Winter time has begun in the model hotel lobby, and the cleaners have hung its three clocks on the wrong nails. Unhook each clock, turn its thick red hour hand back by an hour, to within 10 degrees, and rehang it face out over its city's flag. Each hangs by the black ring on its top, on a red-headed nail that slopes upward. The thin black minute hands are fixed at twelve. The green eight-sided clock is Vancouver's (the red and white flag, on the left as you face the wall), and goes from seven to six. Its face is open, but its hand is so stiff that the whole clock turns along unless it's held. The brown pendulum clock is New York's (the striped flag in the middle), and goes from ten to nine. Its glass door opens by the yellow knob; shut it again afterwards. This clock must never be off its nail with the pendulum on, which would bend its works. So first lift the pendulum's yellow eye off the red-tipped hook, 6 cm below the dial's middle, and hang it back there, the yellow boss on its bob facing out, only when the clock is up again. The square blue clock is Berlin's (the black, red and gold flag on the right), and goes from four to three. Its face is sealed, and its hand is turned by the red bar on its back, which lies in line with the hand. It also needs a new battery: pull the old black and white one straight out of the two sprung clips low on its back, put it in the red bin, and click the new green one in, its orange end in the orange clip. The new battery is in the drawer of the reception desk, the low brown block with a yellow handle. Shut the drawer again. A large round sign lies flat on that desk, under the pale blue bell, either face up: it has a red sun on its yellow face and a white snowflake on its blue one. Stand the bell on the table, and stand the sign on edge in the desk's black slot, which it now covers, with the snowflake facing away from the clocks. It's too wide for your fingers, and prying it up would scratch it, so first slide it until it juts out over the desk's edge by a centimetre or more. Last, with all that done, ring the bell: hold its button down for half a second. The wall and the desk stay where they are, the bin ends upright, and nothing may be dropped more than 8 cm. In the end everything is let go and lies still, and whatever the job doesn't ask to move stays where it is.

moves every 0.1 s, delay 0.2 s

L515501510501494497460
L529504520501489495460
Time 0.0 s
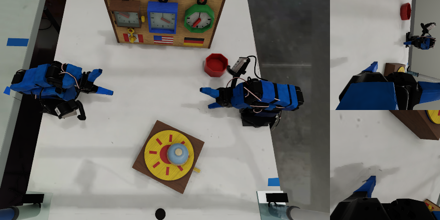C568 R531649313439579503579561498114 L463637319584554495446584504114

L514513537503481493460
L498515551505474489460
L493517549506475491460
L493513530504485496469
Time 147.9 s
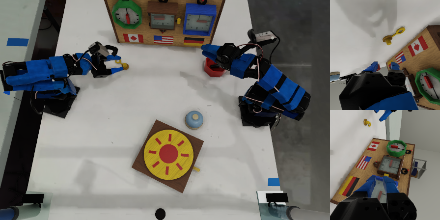C568 R525616340420531552534594496010 L463644349573555541533525409028

R499514456504469478495 L502522513489486492500
R499514458505469479500 L501514506495493496500
R499514459506468480500 L501502502
R500513460508468481500 L503496502
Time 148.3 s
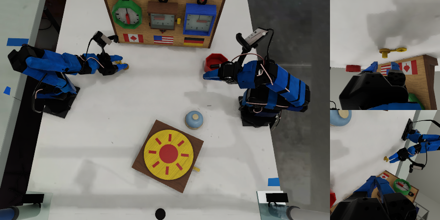C568 R524621321419556519559578520000 L463652355567557547558499419028

R500512460509467481500 L502497501
R500512460510467482500 L502498501
R501513460511467483500 L502498501
R502513460512467484500 L502498501
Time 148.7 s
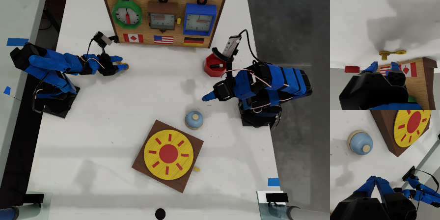C568 R524626304436576491560557556000 L463652355567557547559498419028

R502513460513467484500 L501498501
R501513458514467484500
R501513457514468484500
R502513455514468485500
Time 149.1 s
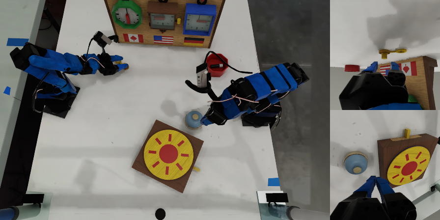C568 R524632287463591482537532587000 L464652356568556548559498419028

R502514454515467485500
R501507473509481492500
R501501490502493498500
R501499498
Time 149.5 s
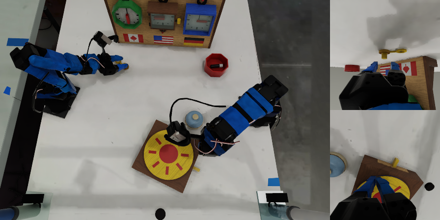C568 R524638271491599491502509600000 L464652356568556548559498419028

R503500499
R503501499
R503501499
R503501499
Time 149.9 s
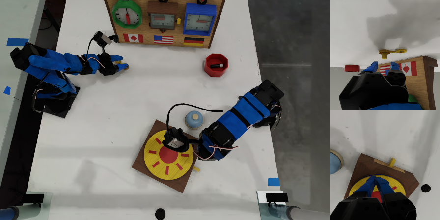C568 R524637270491599491500509600000 L464652356568556548559498419028

R502501499
hold
hold
hold
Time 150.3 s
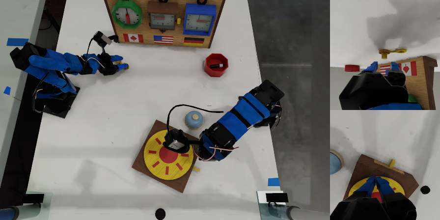C568 R524637270492599491498508600000 L464652356568556548559498419028

hold
L500508501
L501515503
L498514505500498501492
L496507506501497501492
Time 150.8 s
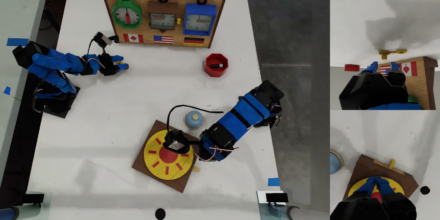C568 R524637269492599492498508600000 L464653356568555548559498419028

L498503504500498500475
L499502501500499500479
L500500500500500500489
L500500500500500500489
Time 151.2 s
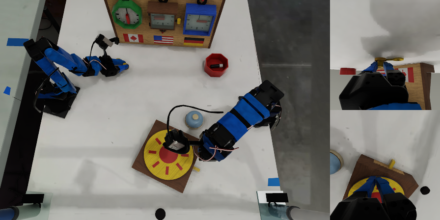C568 R524637269492599492498508600000 L463656358566556550561498421012

L500500500500500500489
L503490499503503501490
L507479498505506502490
L517482500516515505490
L525490501527523508490
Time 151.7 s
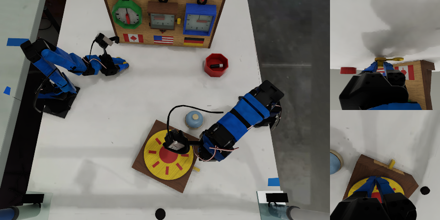C568 R524637269492599492498508600000 L464654358566555550560500420012

L527493502530523508490
L528493502530521508490
L529493502531520508490
L529493502532519508490
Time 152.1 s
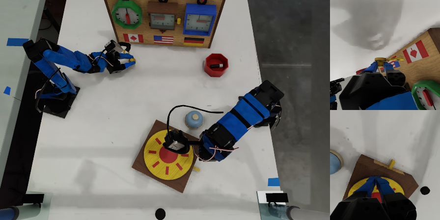C568 R524637269492599492498508600000 L472650359574546549532539414012

L528492503533518507490
L528492502534516507490
L529492502535515507490
L530492502535514507490
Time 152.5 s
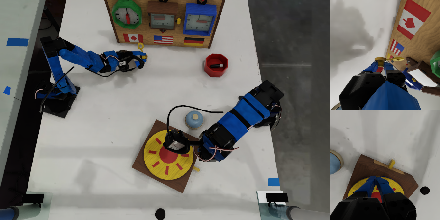C568 R524637269492599492498508600000 L484647361581534547503578438012

L529492505535512507490
L529493507535510508490
L518495517521502505490
L507496524509496501490
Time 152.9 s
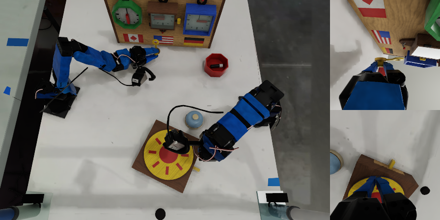C568 R524637269492599492498508600000 L495644364586521546484598487012

L501498516503496500490
L500500505
hold
hold
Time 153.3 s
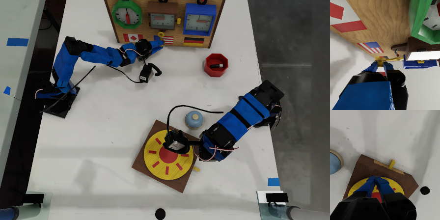C568 R524637269492599492498508600000 L498643370585516550482598500012

L501500499
L501500499
L502500502
L504501504498499501490
L503501506
L501500507500498500490
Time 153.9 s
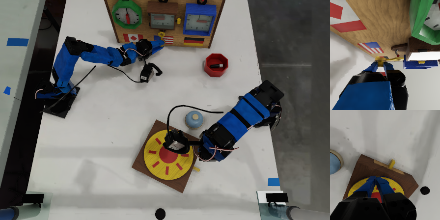C568 R524637269492599492498508600000 L499643371585517550481598499012

L500500508
L499501510500498500490
L500503507
L500505504500499499490
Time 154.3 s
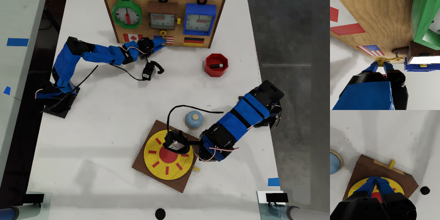C568 R524637269492599492498508600000 L500643373584518551480598499012

L499504502
hold
hold
hold
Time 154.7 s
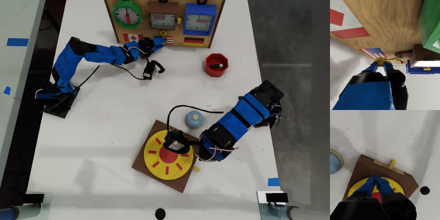C568 R524637269492599492498508600000 L500645374583518552480598498012

R499510502501501499500 L499501501500500500515
R497520503 L499501501500500500515
R498515503 L498502492500502500513
R500506502 L497503483500504499500
R499501502 L492501471499506500500
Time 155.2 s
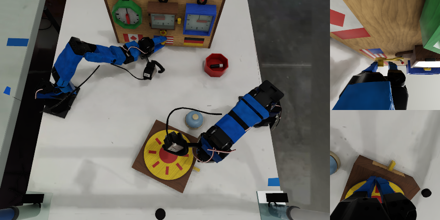C568 R524641269492599492497508600000 L500645374583518552480598498024

R499501502 L489496461499509500500
L485497451498512499500
R498501502 L483500443498515499500
R499500501 L483501438498518499500
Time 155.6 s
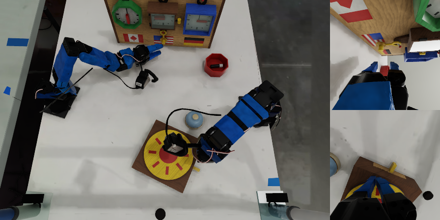C568 R524642269493599492497507600000 L496644362588516545482598501026

L483501439498519498500
L483502438497521498500
L482503439497523499500
L482502439498524499500
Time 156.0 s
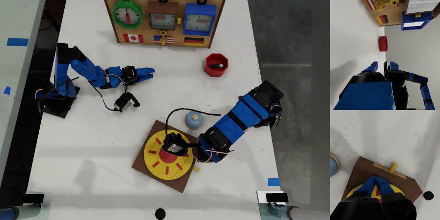C568 R524642269493599492497507600000 L490644337597513520486599503026

L482502438498526499500
L482502439497526499500
L483501440496527498500
L482501440497527499500
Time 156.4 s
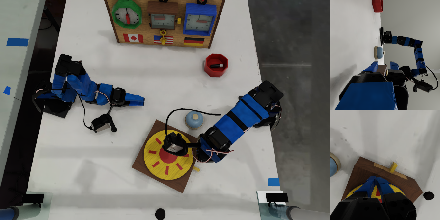C568 R524642270493599493497507600000 L483643310598508484493600504026

L482501439497527499500
L490501464498515500500
L498502491499504501500
L500502499
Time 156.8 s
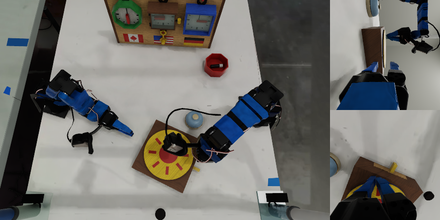C568 R524642270493599493497507600000 L476643286586504450497600502026

L500502499
hold
hold
R500504500
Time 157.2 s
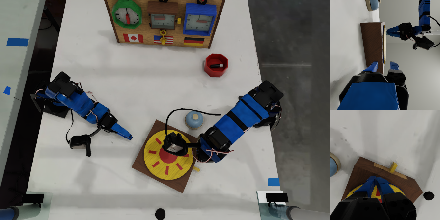C568 R524642270493599493497507600000 L476644285585504448496600501026

R499508500
R499509501
R499509501
R494505500
R488502500501501500500
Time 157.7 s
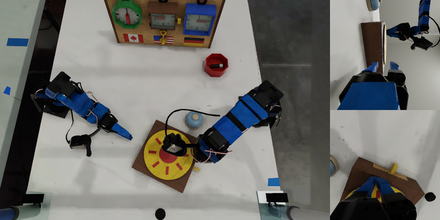C568 R524645269492599492498508600000 L476644285585504448496600501026

R484503501
R484502501
R484503502501500500500
R484503501
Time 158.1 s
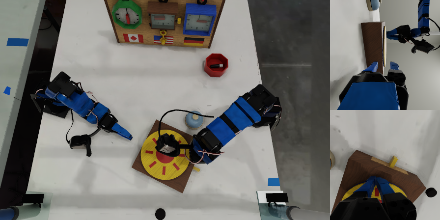C568 R519645269491599491498508600000 L476644285585504448496600501026

R491503501
R497502501
R500502501
R500503501
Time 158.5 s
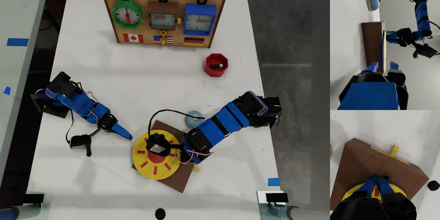C568 R514645269490599491499509600000 L476644285585504448496600501026

R500503502
R500503501
hold
hold
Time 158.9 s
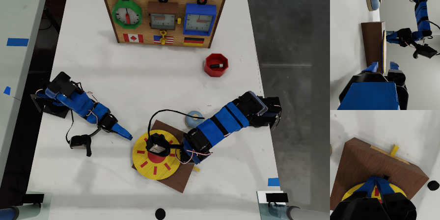C568 R514645269490599491498509600000 L476644285585504448496600501026

hold
R505493500499499501500 L505499497499500497500
R509484499498497503500 L510498494497500494500
R512484518499493504500 L507498496498500496500
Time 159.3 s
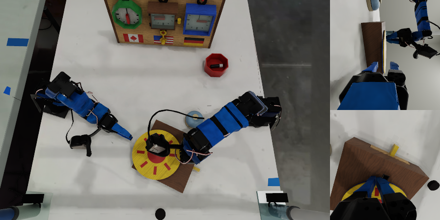C568 R514645269490599492498508600000 L476644285585503448496600501026

R512486535500489505500 L502498499
R515493545503491502500
R517494544503490502500
R518494544503492502500
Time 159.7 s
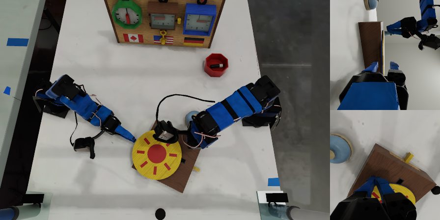C568 R519641280489599493487506599000 L478644283585500448500600499026

R518494544503495501500
R510495525502497501500
R503497505
R501498498
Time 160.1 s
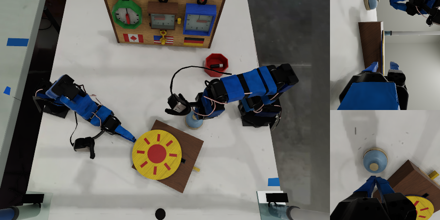C568 R525640298489599496478501597000 L478644283585500448500600499026

R501497498
R501497498
R501498498
R500498498
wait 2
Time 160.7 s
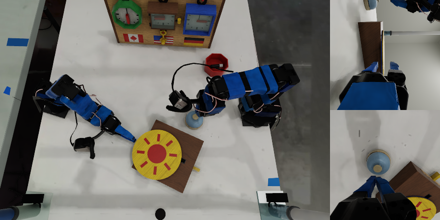C568 R526639299489599496478501597000 L478644283585499448500600499026

hold
hold
hold
L505501499500499500500
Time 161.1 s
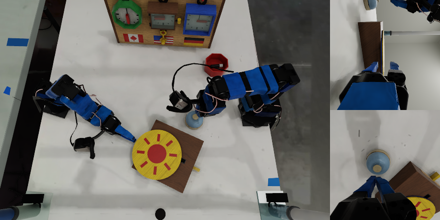C568 R526639299489599496477501597000 L478644283585499448500600499026

L511502499
L512501497499498499500
L511501496
L507499498500499500489
L502495500500500500489
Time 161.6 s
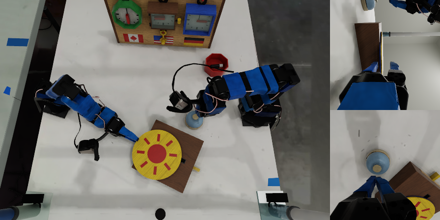C568 R526639299489599496477501597000 L482643282586498449501600498026

L501496501500500500478
L501499501500500500483
L500502501500500501493
hold
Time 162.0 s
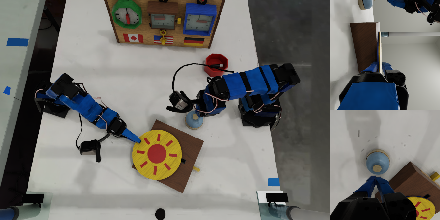C568 R526639299489599496477501597000 L483642281586497449502600497006

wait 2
L501491501499500500497
L502481501497499501497
L505474501486499510497
L507473501477498519497
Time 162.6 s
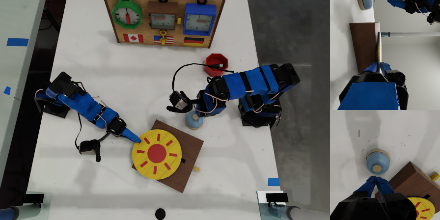C568 R526639299489599496477501597000 L483640281586499449500600497005

L507473501475497521497
L507473501474496522497
L508473501474495522497
L510469501474493519497
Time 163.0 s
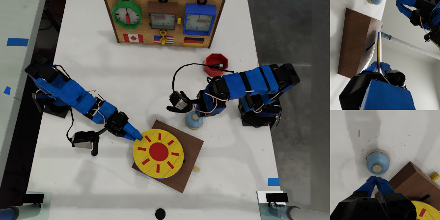C568 R526639299489599496477501597000 L486632282586510451470590467005

L509470501474492519497
L509472501473491519497
L509475500473490518497
L509479501474489519497
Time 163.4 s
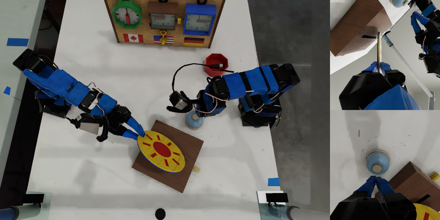C568 R526639299489599496477501597000 L489624283585524454449555434005

L509488501475488519497
L510497501475487519497
L506500500486493510497
L503496500496498501497
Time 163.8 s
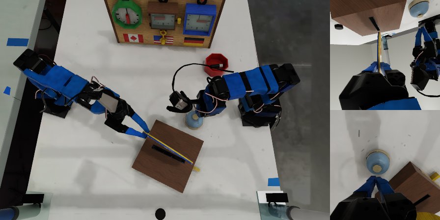C568 R526639299489599496477501597000 L492619283584533457452509413005

L501494500
L501495500
L501496499
L501496499
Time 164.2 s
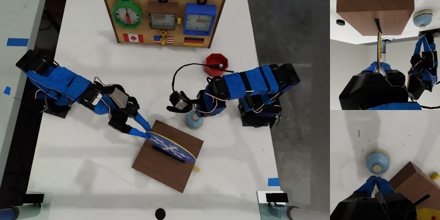C568 R526639299489599496477501597000 L493620283583536458455500410005

L501497500
L500498500
hold
hold
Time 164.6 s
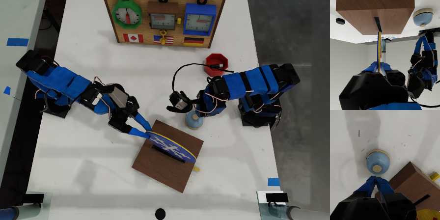C568 R526639299489599496477501597000 L493619283584536458456499410005

L499503498500501499497
L497509495
L496513496500502500497
L497515499
L497515498
L497515498
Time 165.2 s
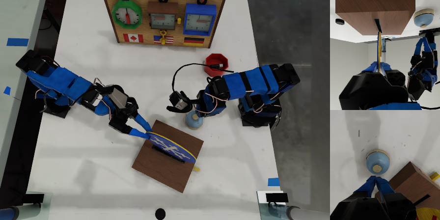C568 R526639299489599496477501597000 L493621283584534458456499410005

L498517498
L498519499
L497520499
L497522500502501502497
